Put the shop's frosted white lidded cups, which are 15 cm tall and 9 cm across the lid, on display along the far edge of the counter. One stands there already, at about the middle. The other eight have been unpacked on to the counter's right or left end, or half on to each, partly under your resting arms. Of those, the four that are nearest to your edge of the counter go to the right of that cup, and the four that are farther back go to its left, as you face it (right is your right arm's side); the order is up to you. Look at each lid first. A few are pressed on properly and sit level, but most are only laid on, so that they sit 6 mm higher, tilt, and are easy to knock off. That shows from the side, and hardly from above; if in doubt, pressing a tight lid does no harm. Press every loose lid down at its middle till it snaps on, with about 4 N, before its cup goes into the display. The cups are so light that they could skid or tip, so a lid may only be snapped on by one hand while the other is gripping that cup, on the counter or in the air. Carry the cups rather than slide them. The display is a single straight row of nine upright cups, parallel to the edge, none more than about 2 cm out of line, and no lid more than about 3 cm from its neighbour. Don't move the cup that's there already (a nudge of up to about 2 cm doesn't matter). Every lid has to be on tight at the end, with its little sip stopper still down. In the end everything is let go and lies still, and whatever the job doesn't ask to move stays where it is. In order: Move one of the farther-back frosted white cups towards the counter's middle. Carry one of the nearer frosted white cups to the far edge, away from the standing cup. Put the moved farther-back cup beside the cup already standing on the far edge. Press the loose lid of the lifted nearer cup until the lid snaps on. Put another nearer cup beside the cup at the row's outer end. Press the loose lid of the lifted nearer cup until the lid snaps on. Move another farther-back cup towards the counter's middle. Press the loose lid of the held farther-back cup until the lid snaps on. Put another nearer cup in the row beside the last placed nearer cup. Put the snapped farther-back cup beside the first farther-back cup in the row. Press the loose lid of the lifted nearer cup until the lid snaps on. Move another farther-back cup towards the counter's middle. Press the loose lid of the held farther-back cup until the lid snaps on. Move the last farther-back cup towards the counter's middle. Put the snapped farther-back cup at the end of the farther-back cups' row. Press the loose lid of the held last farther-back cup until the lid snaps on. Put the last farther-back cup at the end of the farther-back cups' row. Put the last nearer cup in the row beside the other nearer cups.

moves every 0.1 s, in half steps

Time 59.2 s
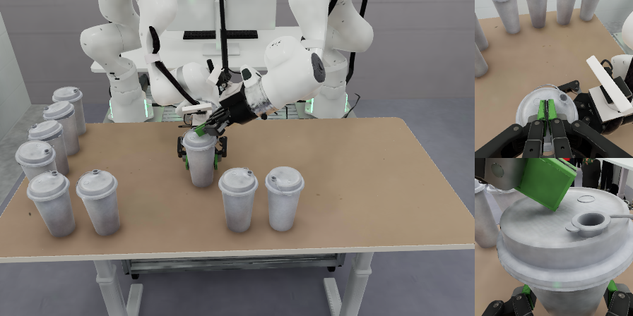C535 R474668470501526403400500499069e417561582 L472641476419557515518500598000e564571575

L502516500
L500514500
L500508500
L502506500
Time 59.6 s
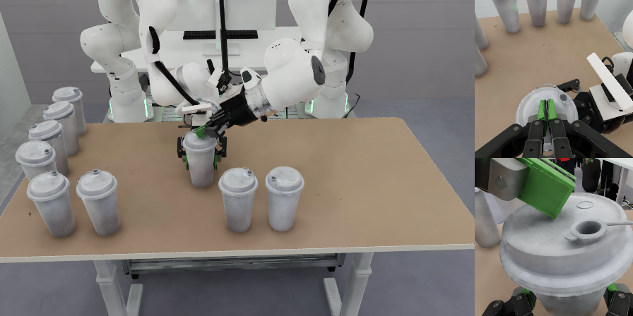C535 R474668470501526403400500499069e417561582 L472642476419557515518500598000e564571575

L502504500
L502486500
L502468500
L500472502
R498506504 L500486504
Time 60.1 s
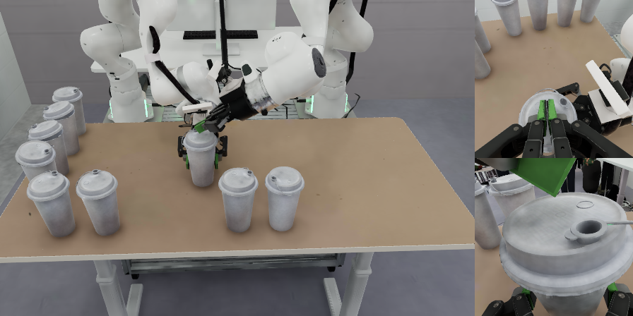C535 R474668470501526403400500498069e417561582 L472638476419557514518501598000e565570576

R498504502
hold
L500492500
L500496502
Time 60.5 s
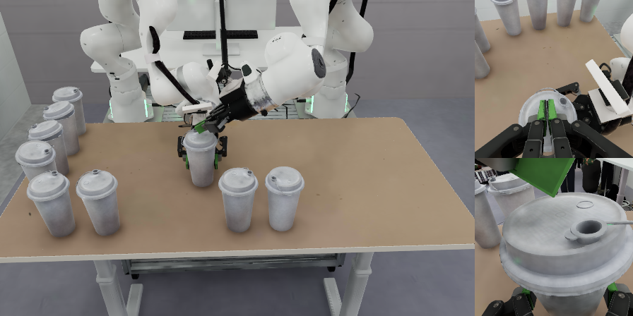C535 R474668470501526403400500499069e417561582 L472639476419557515518501598000e565570576

hold
hold
hold
R500500500500500500514 L514496497
R500500500500500500512 L526494495
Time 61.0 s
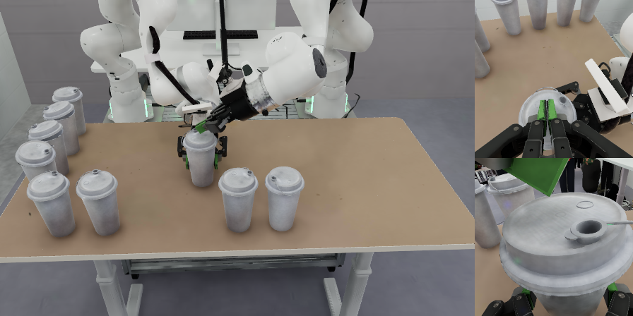C535 R474668470501526403400500499071e417561582 L474638476419557515518500598000e566569576

R500500502500500500512 L555490491
R500500504500500500506 L573492490
R499498516 L569514491502500506540
R499494528 L550536495503500514540
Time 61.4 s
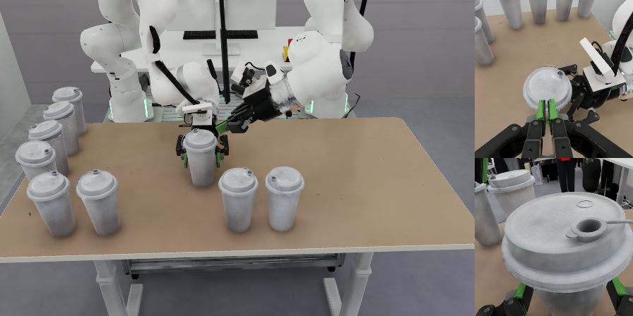C535 R474668471501526404400500499081e417560583 L486637474419556515518500598003e570568576

R497484564 L526572497504500530540
R495480590 L518588497506500540540
R480482609500518500500 L518594495508500540540
R466488608500534500500 L516586495506500534540
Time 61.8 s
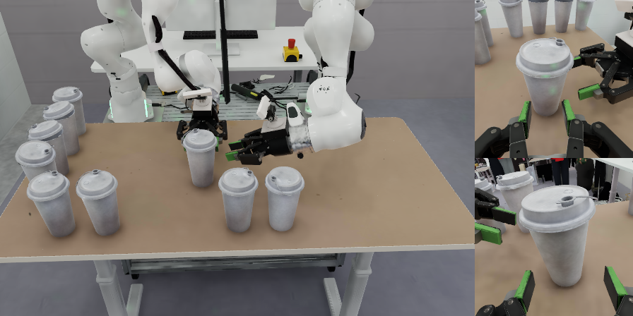C535 R472665489494527404400501506081e414555593 L492657473407531517518499598042e573576566

R447494593498542502500 L508554494501500520540
R428496576498544502500 L504534496500500508534
R411496550500546502500 L498506496500500500525
R420494540500544502500 L498500498500500500517
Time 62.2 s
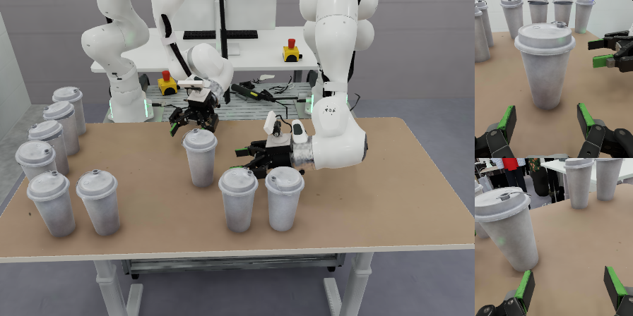C535 R456665504463526411408500538081e415554598 L493663473405526517518500598077e574582562

R422494534500544502500 L500502498500500500508
R424498530500544500500
R427498524500544500500
R425500520500546500500
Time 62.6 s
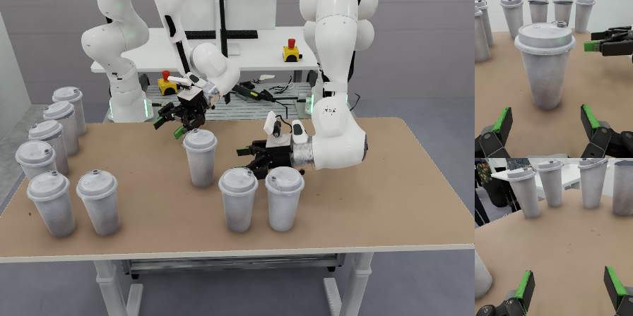C535 R440664510437526427425501566081e416555597 L493663473405526517518500598081e574582562

R423500516500546500500
R425500514500544502500
R423498514500544502500
R423498512500544500500
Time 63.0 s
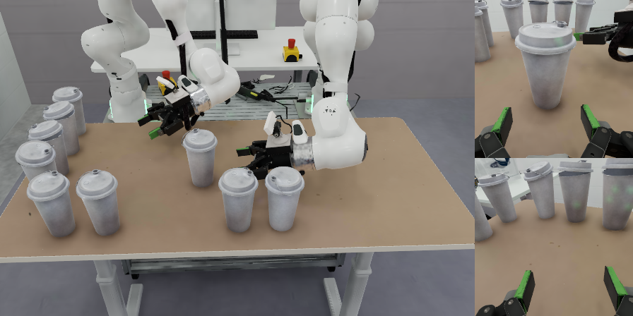C535 R423664513416526452450500587081e417556592 L493663473405526517518500598081e574582561

R419498508502544500500
R416498508502544500500
R408500507500544500500
R404498505500544500500
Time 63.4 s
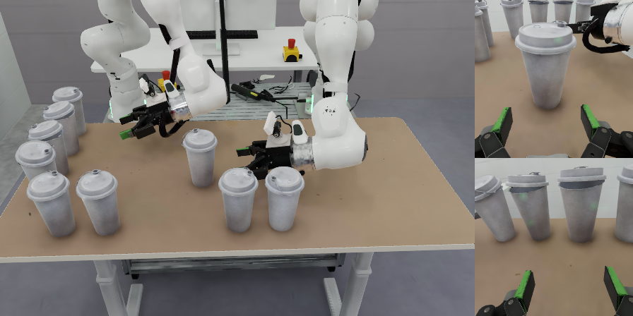C535 R404664515405526482481500598081e415558587 L493663473405526517518500598081e574582561

R402500503500538500500
R406500501500530500500
R436500501500516502500
R460500500
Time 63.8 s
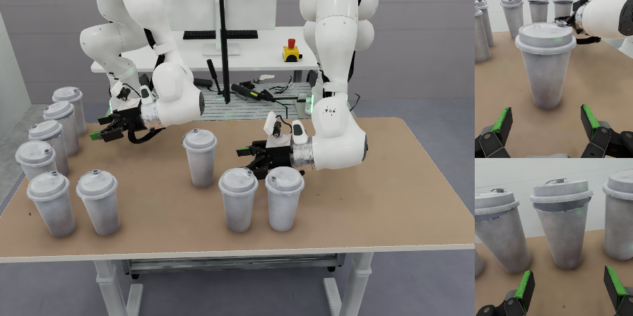C535 R387664515403526500500500600081e411558583 L493663473405526517518500598081e574582561

R488498501
R494498502
hold
hold
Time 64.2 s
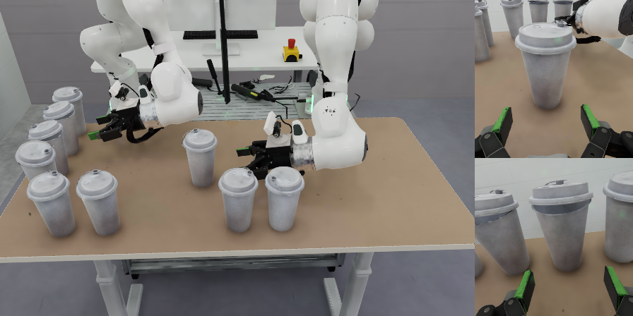C535 R386664515403526499499500600081e411558584 L493663473405526517518500598081e574582561

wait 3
R490504499 L490504503
R482506499 L482508505
R456516498 L456518508
R440522499 L437522509
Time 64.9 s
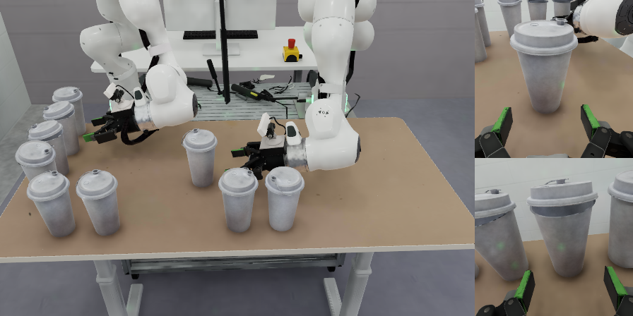C535 R382665515403525499499500600081e410558583 L489665474405526518518499598081e572583561

R422522500 L419520512
R420514498 L417514512
R430504498 L429504508
R442502499 L440502507
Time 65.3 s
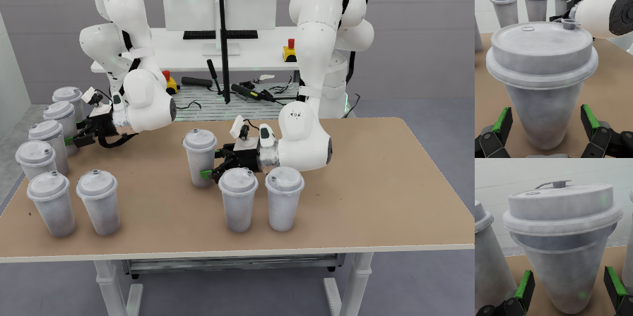C535 R366669515403526500500500600081e405556583 L472668477405526518518500598081e566586562

R464500500 L462500504
R476500499 L474500503
R490500499500500500460 L490500499500500500460
R496500500500500500460 L496500500500500500460
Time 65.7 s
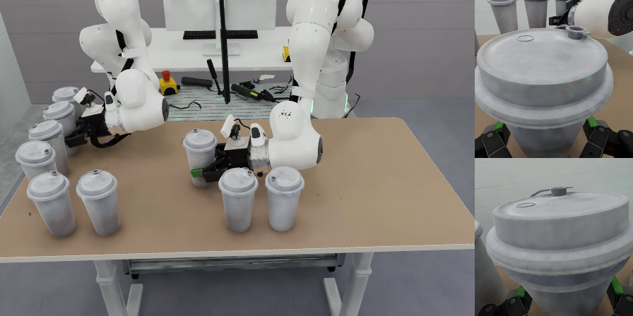C535 R360669515403526499499500600078e403556583 L466669478405526518518500598078e564587562

R500500500500500500460 L498500500500500500460
R500500500500500500460 L500500500500500500460
R500500500500500500460 L500486500500500500460
R500500500500500500460 L500472500500500500460
